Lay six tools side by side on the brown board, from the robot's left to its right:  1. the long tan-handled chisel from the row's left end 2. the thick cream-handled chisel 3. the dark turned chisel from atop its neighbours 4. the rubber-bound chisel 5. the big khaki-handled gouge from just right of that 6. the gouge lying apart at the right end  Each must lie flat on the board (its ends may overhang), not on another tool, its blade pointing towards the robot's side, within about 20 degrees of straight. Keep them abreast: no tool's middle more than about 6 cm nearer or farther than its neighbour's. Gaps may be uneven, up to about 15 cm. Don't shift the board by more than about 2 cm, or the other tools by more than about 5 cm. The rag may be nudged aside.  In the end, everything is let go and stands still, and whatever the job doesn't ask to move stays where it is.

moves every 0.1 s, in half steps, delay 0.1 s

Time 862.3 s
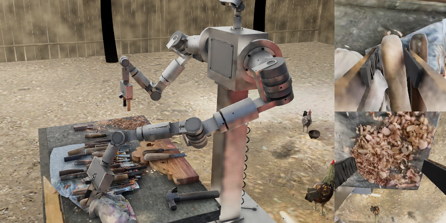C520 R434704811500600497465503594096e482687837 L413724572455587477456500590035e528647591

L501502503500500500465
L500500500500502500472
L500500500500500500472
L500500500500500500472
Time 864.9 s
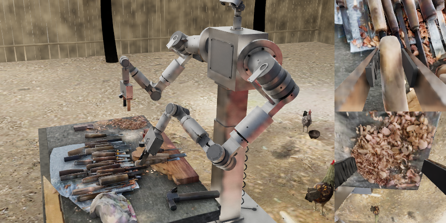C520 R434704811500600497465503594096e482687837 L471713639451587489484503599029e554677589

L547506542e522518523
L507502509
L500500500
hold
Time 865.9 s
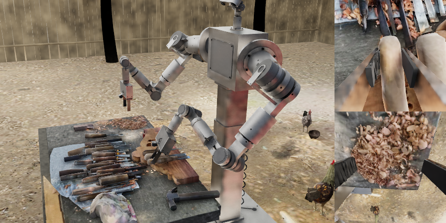C520 R434704811500600497465503594096e482687837 L481717648450586491483500598029e561683594

L502510501
L502506501500500500514
L500502500500500500512
L500500500500500500507
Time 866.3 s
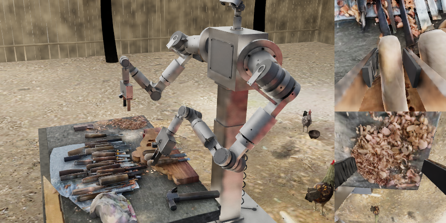C520 R434704811500600497465503594096e482687837 L481719648450586491483500598033e562684594

hold
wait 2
L501492498
L500484500
L500460494
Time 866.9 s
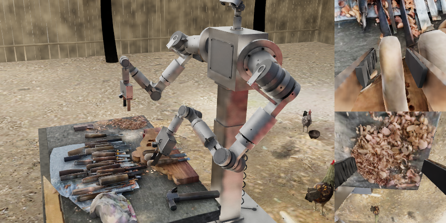C520 R434704811500600497465503594096e482687837 L481718648450586491482500598042e561683594

L502440488
L509438463
L518442438
L520446426
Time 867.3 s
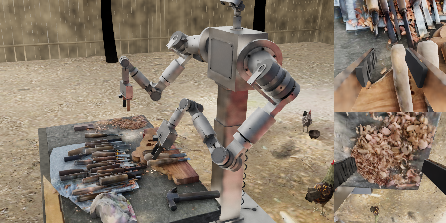C520 R434704811500600497465503594096e482687837 L483706642450586491483500598042e559681591

L519448424
L519448424
L520448424e512502472
L520448424e512502477
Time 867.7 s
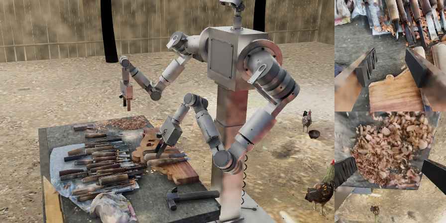C520 R434704811500600497465503594096e482687837 L487696627451586491483500598041e560680582

L522448427
L510468459
L501492490
hold
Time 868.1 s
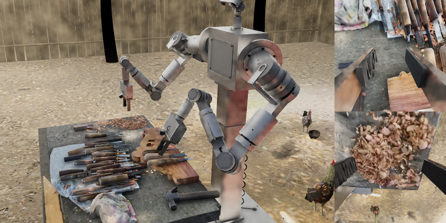C520 R434704811500600497465503594096e482687837 L491687614450586491482500598041e561679577

hold
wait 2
R492504493499502502500e499500496
R473512474500504506500e502500484
R450524448500508513500e501500468
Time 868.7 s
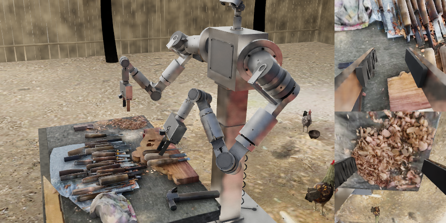C520 R434704811499600497466503594096e482687837 L491687614450586491483500598041e561680577

R429534426498512516500e501500456
R416538407497514520500e500498445
R410538389498514525500e502496439
R412534377496512528500e504494436
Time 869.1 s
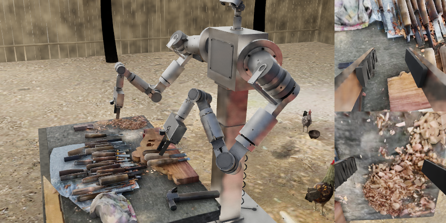C520 R416712793483599497475499597096e483687826 L491687614450586491483500598041e561680577

R417526371494508530500e506494436
R425520371494506530500e505490438
R438512381494504528500e505490444
R453504394494502523500e504490453
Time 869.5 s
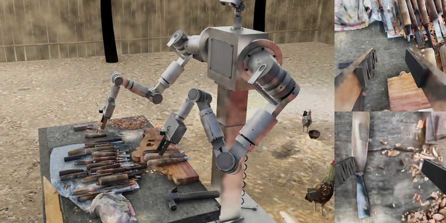C520 R398717766461592494482499598096e483685814 L491687614450586491483500598041e561680577

R467500418493500519500e504492465
R483498452496500511500e503496480
R496500482e501498492
R499500496
